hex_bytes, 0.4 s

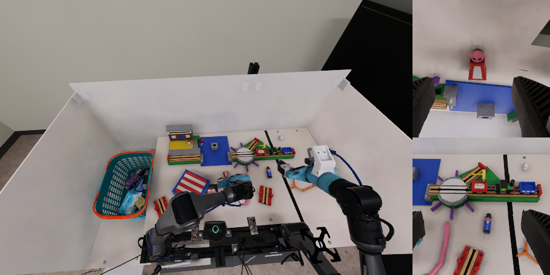R 339 541 298, -7 64 77, 100 0 9, 93. L 117 803 350, -12 83 55, -97 0 -22, 72. Camera 866, -1 79 62, 100 1 0

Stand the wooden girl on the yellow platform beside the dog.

8008008008008008000007E57FA8717EA80E7E16E2
